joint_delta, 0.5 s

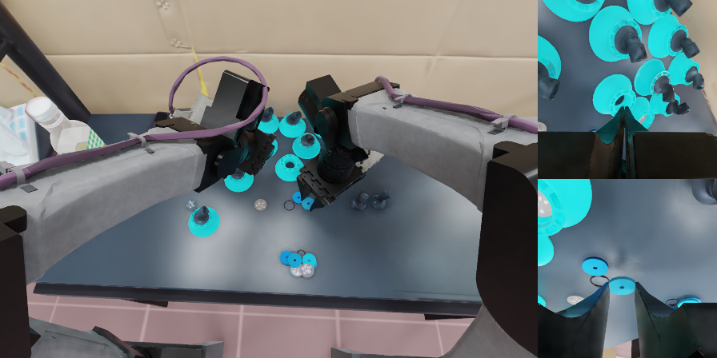R joints 25 112 75 -52 0 75, 300 -53 35, 2 1 -100, -77 -64 -2, 23. L joints -26 98 58 -12 -10 -79, 382 38 81, 61 -11 -78, 63 -52 57, 0. Camera 71 8 578, 45 4 -89, 4 -100 -2

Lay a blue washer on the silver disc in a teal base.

R430589768345500467495 L485507514489491488500
